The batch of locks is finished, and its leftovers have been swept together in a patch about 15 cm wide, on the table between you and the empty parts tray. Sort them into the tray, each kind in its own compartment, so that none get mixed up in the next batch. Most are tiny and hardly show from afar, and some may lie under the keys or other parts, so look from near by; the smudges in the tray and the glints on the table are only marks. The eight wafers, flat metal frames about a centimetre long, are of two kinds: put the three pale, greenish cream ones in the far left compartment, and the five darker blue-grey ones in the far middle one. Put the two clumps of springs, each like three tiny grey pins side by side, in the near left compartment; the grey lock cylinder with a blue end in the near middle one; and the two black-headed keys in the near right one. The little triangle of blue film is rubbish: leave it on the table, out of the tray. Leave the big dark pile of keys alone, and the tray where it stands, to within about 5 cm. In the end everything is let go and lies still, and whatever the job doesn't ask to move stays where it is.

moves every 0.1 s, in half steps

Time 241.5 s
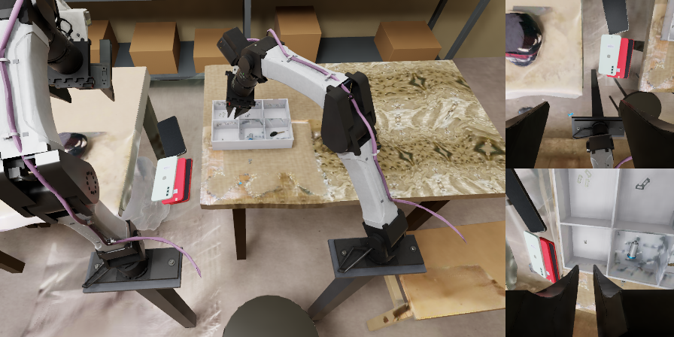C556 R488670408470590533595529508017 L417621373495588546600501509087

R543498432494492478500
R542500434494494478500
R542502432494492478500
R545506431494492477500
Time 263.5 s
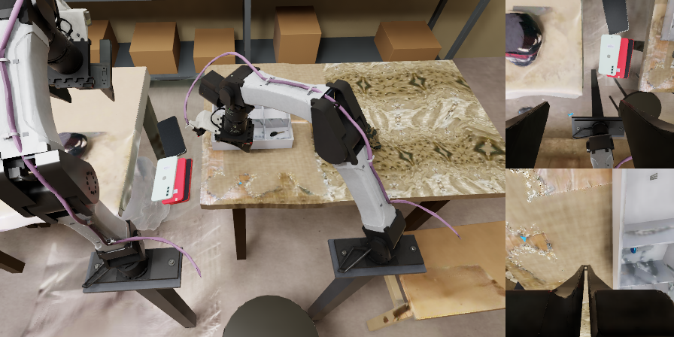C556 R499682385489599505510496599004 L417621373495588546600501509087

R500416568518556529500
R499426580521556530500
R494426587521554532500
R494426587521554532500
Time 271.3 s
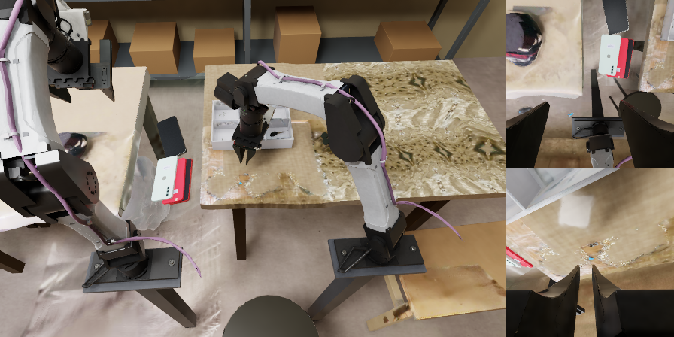C556 R498682374497600504593504464014 L417621373495588546600501509087

R509540485491506495500
R510542484490506493500
R510542484490506493500
R511536486490506493500
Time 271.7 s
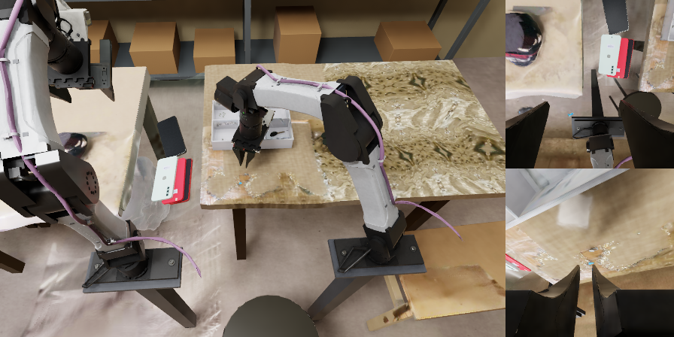C556 R498685374498600502593502463014 L417621373495588546600501509087

R511530486491506495500
R509526487494504496500
R509524487494504496500
R511522486494504496500
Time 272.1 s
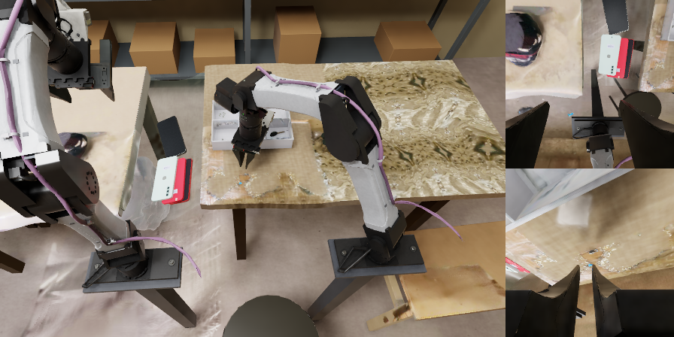C556 R498686374498600502593502463014 L417621373495588546600501509087

R511522486494504496500
R508516490494504496500
R502508495
R501506497
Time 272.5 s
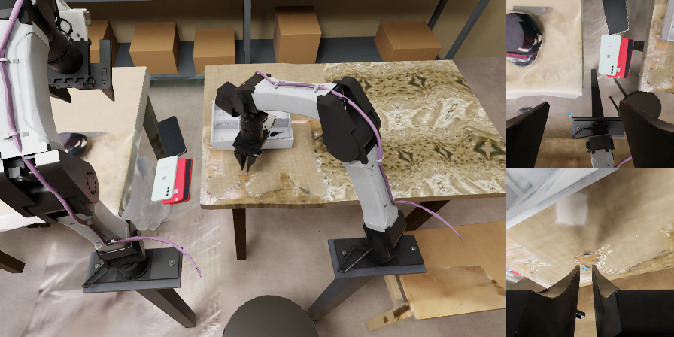C556 R499688373500600499592500461014 L417621373495588546600501509087

R501504497
hold
hold
R502510499
R503516501
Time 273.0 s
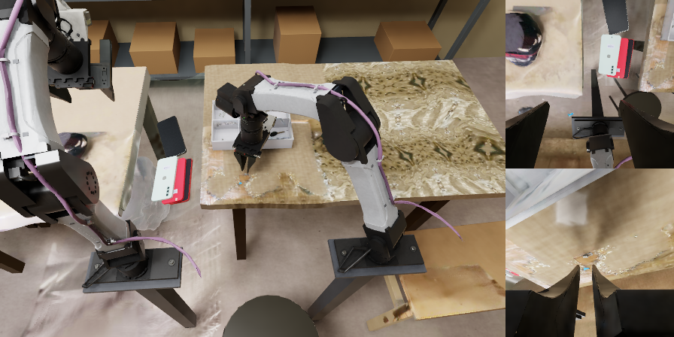C556 R500689372500600499592499461014 L417621373495588546600501509087

R501520502
R500518500
R500516500
R498516501
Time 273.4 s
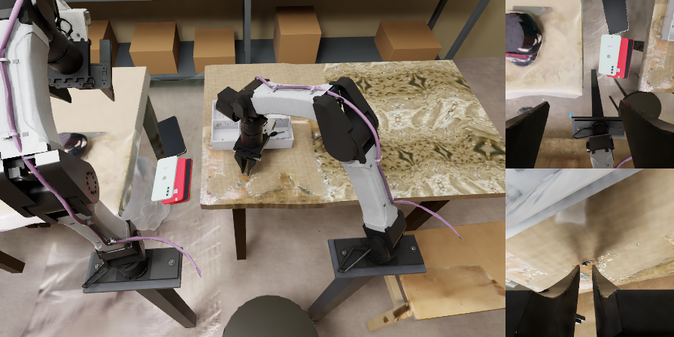C556 R500692372501600498592499461014 L417621373495588546600501509087

R498514501
R500510500
R500504500
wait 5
R500502500500500500495
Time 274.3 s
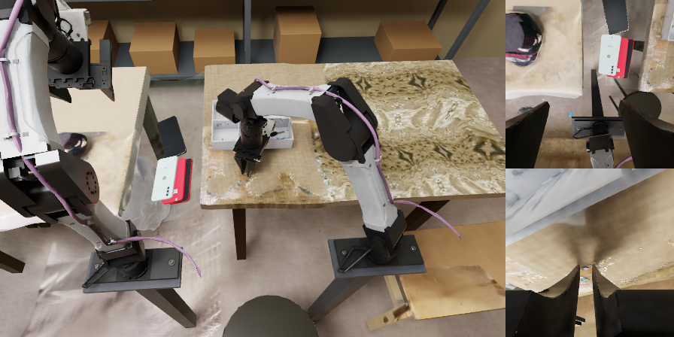C556 R500693372501600498592499461013 L417621373495588546600501509087

R500502500500500500495
R500502500502500499492
R503502501502500499494
R503502503502500499495
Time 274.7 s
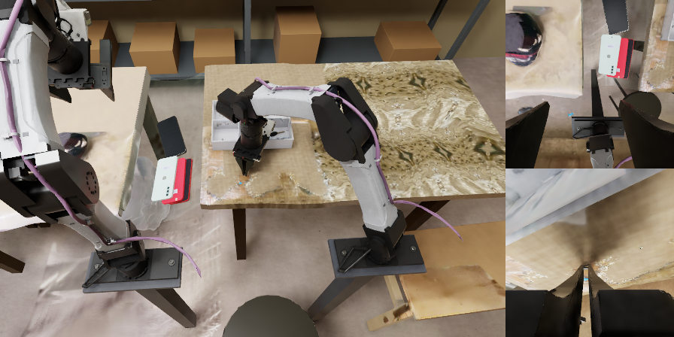C556 R499693372500600498592499461005 L417621373495588546600501509087

R503502503502500499495
R503502501502500499495
R503502501502500499495
R503502501502500499504
R503502501
R503502501
R503502503
R503502503
R503502501
R503502501
R493462510510500508500
R484420518517500518500
R479382527523496522500
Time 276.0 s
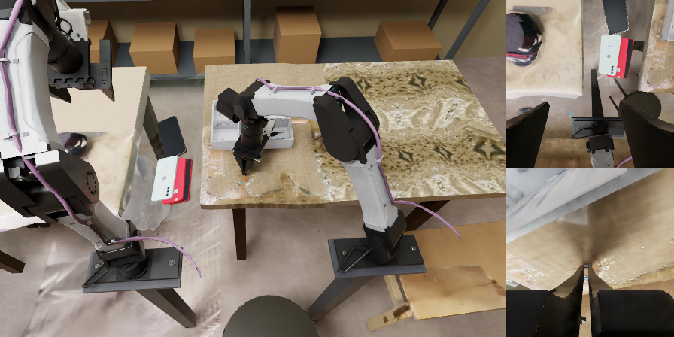C556 R499692373498600500592502461005 L417621373495588546600501509087

R478346534529490524500
R466364560529488524500
R456398582528486522500
R459434594525486517500
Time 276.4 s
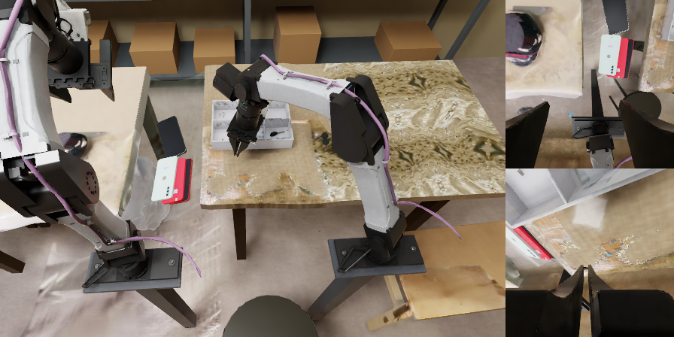C556 R492676380485598511592518466005 L417621373495588546600501509087

R479466574517490508500
R484488571513490505500
R476486577514490507500
R468476592518490510500
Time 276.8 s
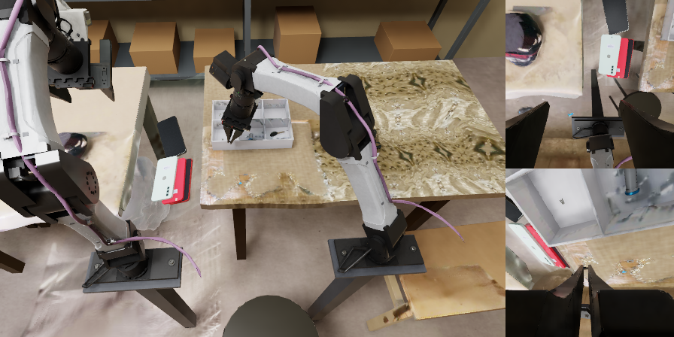C556 R487677391481597516593523471005 L417621373495588546600501509087

R477474574515492509500
R479488569515490509500
R476500568515488509500
R474508572516488510500
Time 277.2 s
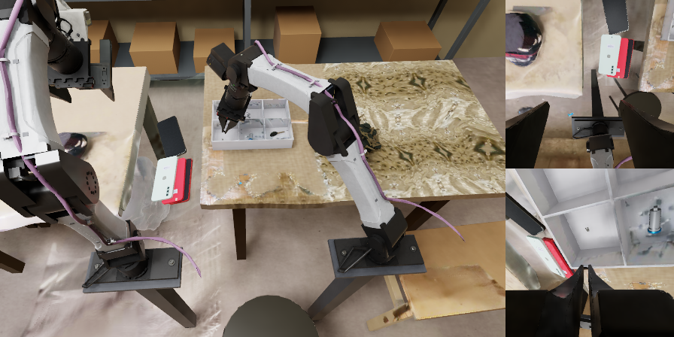C556 R483679401477595520593527476005 L417621373495588546600501509087

R481502559515490509500
R487504534511492506500
R488500521510492507500
R490504511507494506500
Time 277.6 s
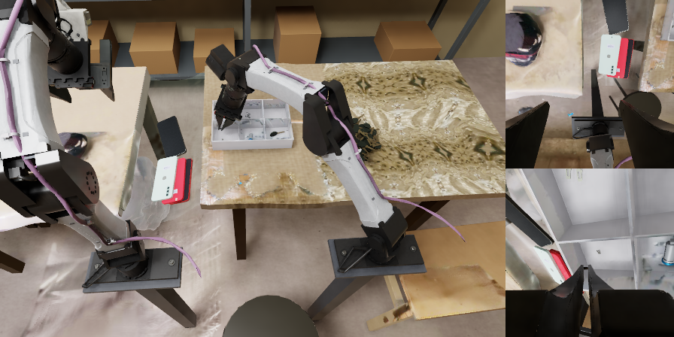C556 R480683406473593524593532480005 L417621373495588546600501509087

R500516500503494501500
R499514498503494501500
R497504499503494503500
R495496498503494503500
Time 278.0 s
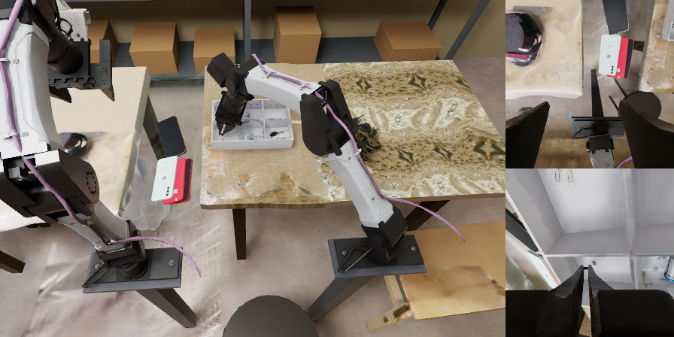C556 R480689406474593524593531480005 L417621373495588546600501509087

R495492498503494503500
R494490501505494502500
R496490500503494503500
R496486502503496503514
